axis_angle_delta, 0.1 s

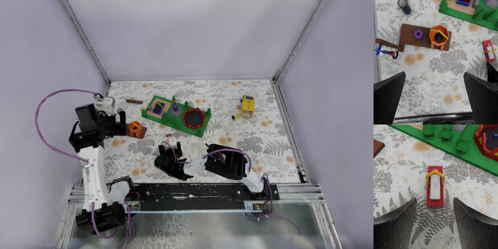R 242 120 42, 95 17 -26, 18 -98 0, 58. L 245 342 257, 76 -5 -65, -8 -100 -1, 88. Camera -170 14 965, 51 2 -86, 0 -100 -2

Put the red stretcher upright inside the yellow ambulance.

right position: 0.0 0.0 0.0; rotation: 0.78 -0.62 -0.08 0.1; gripper: 5.7
left position: -0.1 -0.1 0.7; rotation: -0.52 -0.77 -0.36 0.8; gripper: 8.9
